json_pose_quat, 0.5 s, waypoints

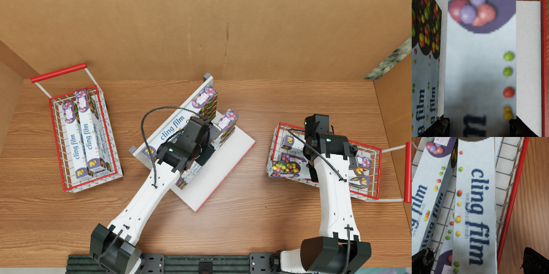R 309 -381 200, -6 -51 -86, -100 3 5, 64. L 391 6 180, 37 -32 -87, -66 -75 -1, 37. Camera 151 2 988, 32 0 -95, -1 -100 0
{"right": {"position": [0.309, -0.381, 0.200], "rotation": [0.208, 0.678, -0.685, 0.169], "gripper": 0.064}, "left": {"position": [0.391, 0.006, 0.180], "rotation": [0.086, 0.905, -0.343, 0.236], "gripper": 0.037}}

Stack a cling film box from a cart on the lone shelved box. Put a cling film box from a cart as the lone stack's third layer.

{"right": {"position": [0.311, -0.380, 0.201], "rotation": [0.204, 0.678, -0.686, 0.169], "gripper": 0.063}, "left": {"position": [0.390, 0.006, 0.140], "rotation": [0.085, 0.906, -0.341, 0.235], "gripper": 0.000}}
